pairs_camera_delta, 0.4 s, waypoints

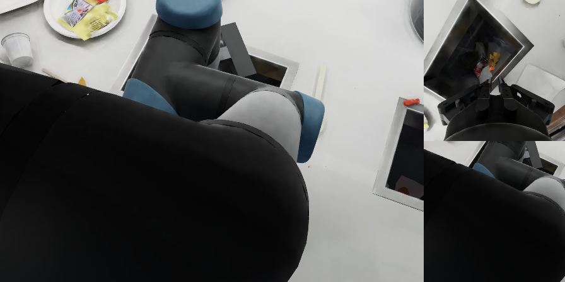R -26 -47 873, 0 41 91, 31 87 -39, 16. Camera 802, 0 -41 -91

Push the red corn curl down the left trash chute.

position x=+42 y=-13 z=+1 rotation rx=-0.2 ry=+0.0 rz=+0.1
